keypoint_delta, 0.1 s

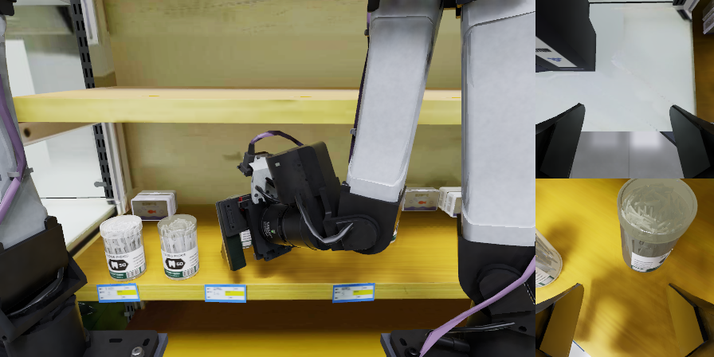R -35 263 468, -57 33 76, 80 -1 60, 87. L -499 68 436, 0 56 83, 100 0 0, 87. Camera 298, 0 30 95, 100 1 0

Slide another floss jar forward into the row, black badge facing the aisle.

R497501506499498504510498505 L500500500
